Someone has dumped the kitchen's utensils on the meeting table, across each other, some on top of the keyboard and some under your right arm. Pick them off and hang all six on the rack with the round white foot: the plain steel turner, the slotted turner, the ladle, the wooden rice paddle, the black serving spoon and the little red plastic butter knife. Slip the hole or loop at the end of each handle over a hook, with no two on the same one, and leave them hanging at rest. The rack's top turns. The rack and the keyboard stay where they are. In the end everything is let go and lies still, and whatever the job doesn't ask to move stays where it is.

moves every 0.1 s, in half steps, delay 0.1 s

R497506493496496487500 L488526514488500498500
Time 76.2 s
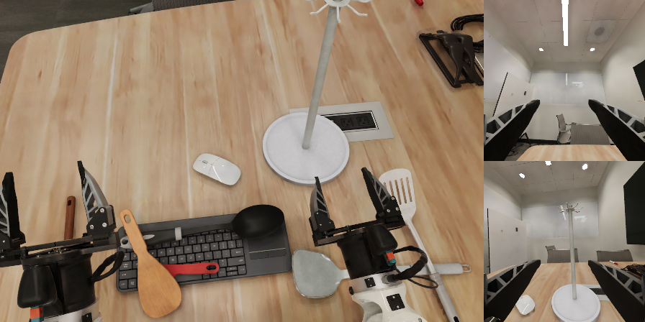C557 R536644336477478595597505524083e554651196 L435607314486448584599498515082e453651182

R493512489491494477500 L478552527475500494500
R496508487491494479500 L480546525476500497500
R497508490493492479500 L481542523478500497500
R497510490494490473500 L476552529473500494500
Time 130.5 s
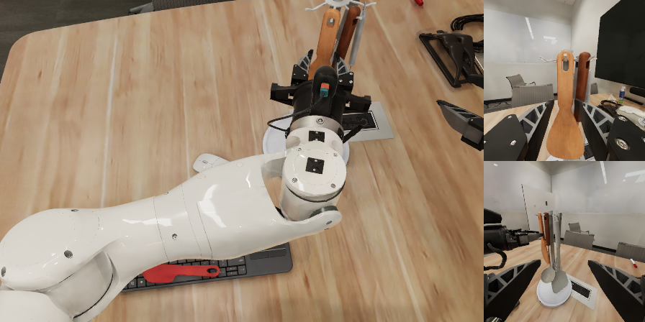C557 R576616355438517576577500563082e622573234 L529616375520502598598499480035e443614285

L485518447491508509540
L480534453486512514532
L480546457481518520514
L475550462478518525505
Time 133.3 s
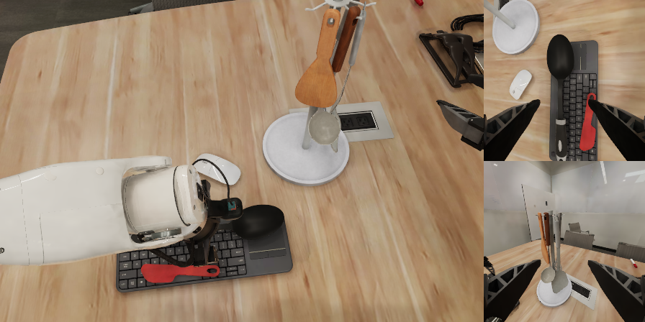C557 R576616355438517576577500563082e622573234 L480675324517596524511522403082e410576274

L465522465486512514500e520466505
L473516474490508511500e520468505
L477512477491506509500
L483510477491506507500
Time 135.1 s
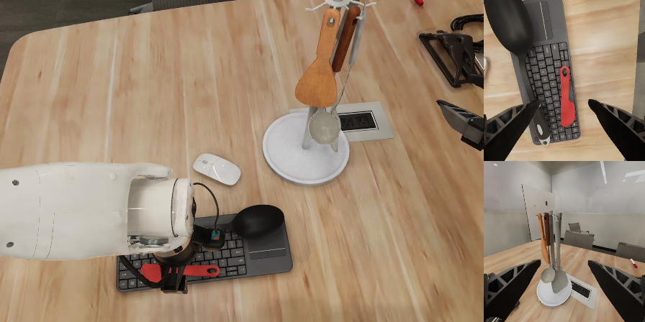C557 R576616355438517576577500563082e622573234 L469684312503600505497505400075e417568276

L498564498503498505474
L498552500501498504492
L497538504
L498528502
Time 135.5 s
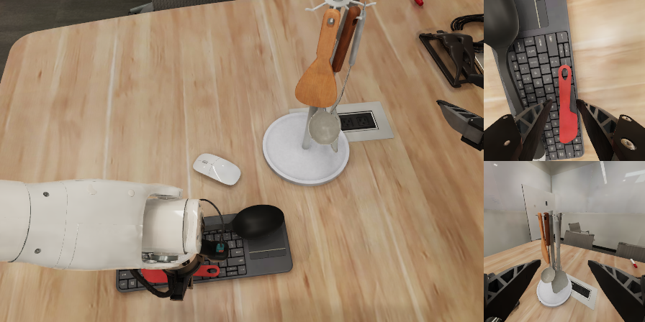C557 R576616355438517576577500563082e622573234 L469695312501600508497508400041e419575279

L500516502500500500460
L500506500500500500460
L500502500500500500475
L500500500500500500482
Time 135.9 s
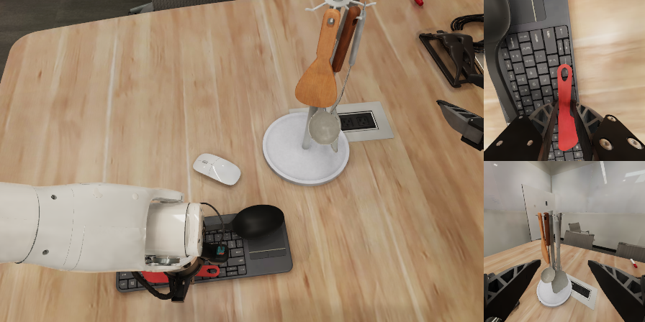C557 R576616355438517576577500563082e622573234 L469697312500600508498508400019e419577280

L500500500500500500482
L500502500500500500482
L500482500
L500462500
L500442502
L502432500e499444482
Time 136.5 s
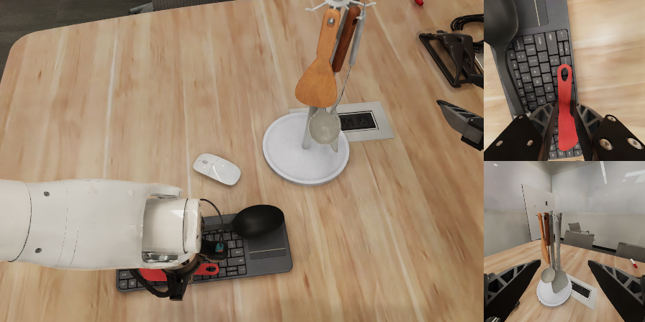C557 R576616355438517576577500563082e622573234 L468692312500600507498507400019e419574279

L502456502e502462488
L500488502
hold
hold
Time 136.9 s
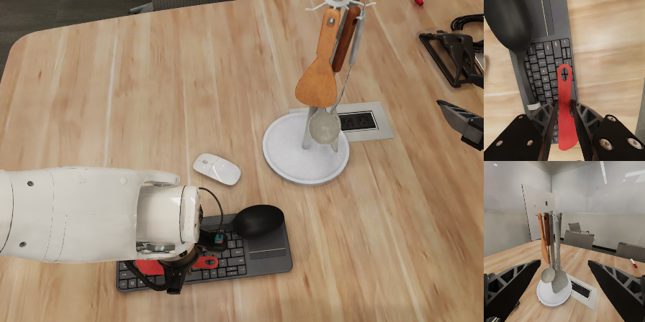C557 R576616355438517576577500563082e622573234 L469685312500600508498508400019e418568277

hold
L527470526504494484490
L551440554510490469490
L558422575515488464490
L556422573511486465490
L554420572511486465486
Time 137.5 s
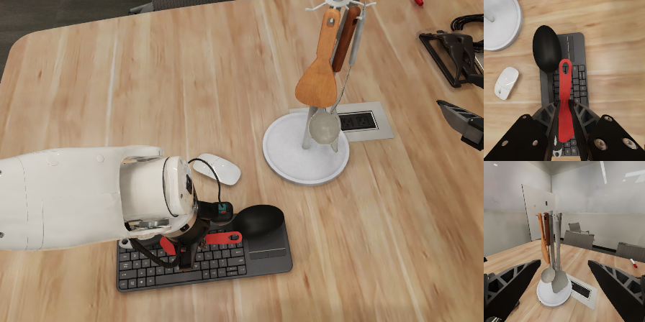C557 R576616355438517576577500563082e622573234 L479674322520597514507513401007e414568274

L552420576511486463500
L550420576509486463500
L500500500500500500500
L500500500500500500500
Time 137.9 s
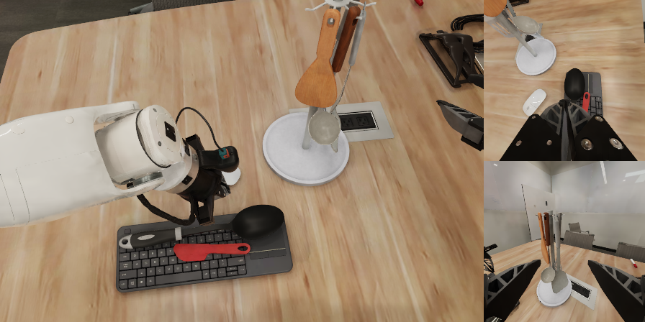C557 R576616355438517576577500563082e622573234 L489660336541588523519516403000e411568272

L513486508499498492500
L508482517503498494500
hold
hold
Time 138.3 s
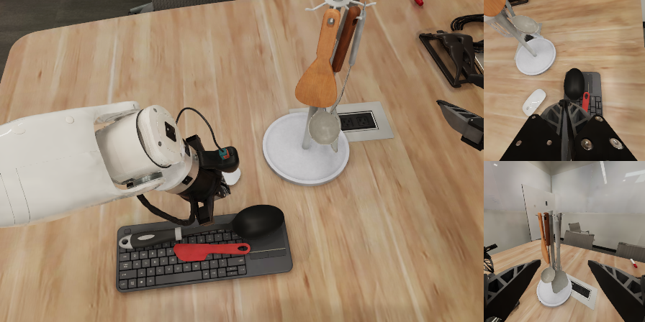C557 R576616355438517576577500563082e622573234 L489660335541589522519516403000e411568272

hold
L495524489498504512540
L491548477497508524540
L490558468494508529540
L488556468494508527540
L492534483496506516538
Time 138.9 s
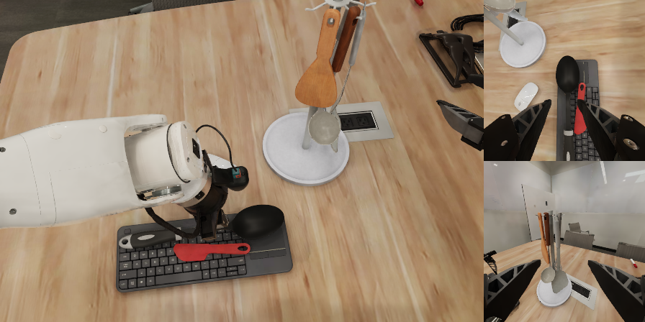C557 R576616355438517576577500563082e622573234 L487669331527595518511515402052e417568276

L492530483496504514522
L492532483495506518507
L493534481495506518500
L493518491499502510500
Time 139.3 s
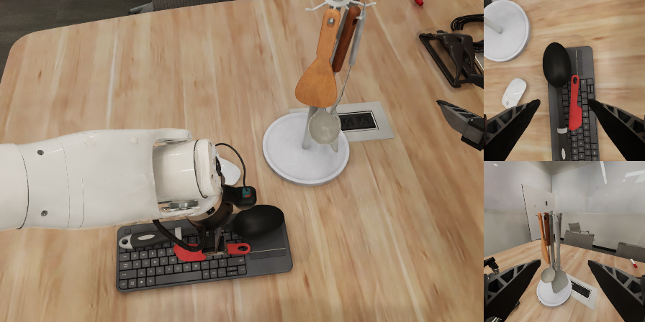C557 R576616355438517576577500563082e622573234 L486676327516598513505513401082e422569279

L495514493499502508500
L495516491497504510500
L495518489497504510500
L493514493499502508500
